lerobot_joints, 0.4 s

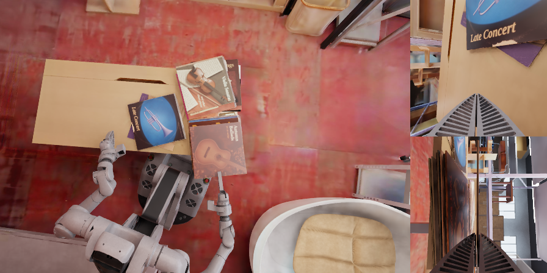R joints -116 -29 19 -95 -76 37 -40, 380 -288 108, 88 47 -1, 1 0 100, 4. L joints 109 26 9 -147 99 60 -65, 367 409 116, 62 44 -64, -52 -37 -77, 0. Camera 405 -189 1520, 11 5 -99, 37 -93 0
{"right_j1.pos": -116.0, "right_j2.pos": -29.4, "right_j3.pos": 18.7, "right_j4.pos": -94.7, "right_j5.pos": -76.3, "right_j6.pos": 36.9, "right_j7.pos": -39.9, "right_grip.pos": 4, "left_j1.pos": 109.3, "left_j2.pos": 25.6, "left_j3.pos": 9.0, "left_j4.pos": -146.8, "left_j5.pos": 98.6, "left_j6.pos": 60.1, "left_j7.pos": -65.0, "left_grip.pos": 0}

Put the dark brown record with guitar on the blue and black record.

{"right_j1.pos": -117.5, "right_j2.pos": -23.8, "right_j3.pos": 13.9, "right_j4.pos": -105.9, "right_j5.pos": -78.3, "right_j6.pos": 31.4, "right_j7.pos": -32.1, "right_grip.pos": 0, "left_j1.pos": 109.3, "left_j2.pos": 25.6, "left_j3.pos": 9.0, "left_j4.pos": -146.8, "left_j5.pos": 98.6, "left_j6.pos": 60.1, "left_j7.pos": -65.0, "left_grip.pos": 0}
